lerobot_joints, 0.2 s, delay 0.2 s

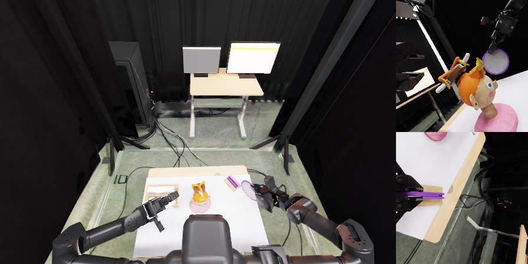R joints -6 -106 42 -120 -83 -4 9, 434 -349 190, 67 46 -58, 56 -83 0, 6. L joints 89 98 45 -128 -58 12 30, 381 133 221, 51 -86 0, 44 25 -86, 22. Camera -42 38 1211, 68 -4 -73, -3 -100 2
{"right_j1.pos": -5.7, "right_j2.pos": -106.3, "right_j3.pos": 41.7, "right_j4.pos": -119.9, "right_j5.pos": -82.6, "right_j6.pos": -3.5, "right_j7.pos": 9.0, "right_grip.pos": 6, "left_j1.pos": 89.3, "left_j2.pos": 97.9, "left_j3.pos": 45.1, "left_j4.pos": -128.4, "left_j5.pos": -58.2, "left_j6.pos": 12.1, "left_j7.pos": 30.1, "left_grip.pos": 21}

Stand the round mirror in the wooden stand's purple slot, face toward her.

{"right_j1.pos": -6.2, "right_j2.pos": -91.7, "right_j3.pos": 28.3, "right_j4.pos": -116.6, "right_j5.pos": -78.8, "right_j6.pos": 14.4, "right_j7.pos": 6.9, "right_grip.pos": 0, "left_j1.pos": 89.3, "left_j2.pos": 97.9, "left_j3.pos": 45.1, "left_j4.pos": -128.4, "left_j5.pos": -58.2, "left_j6.pos": 12.1, "left_j7.pos": 30.1, "left_grip.pos": 21}
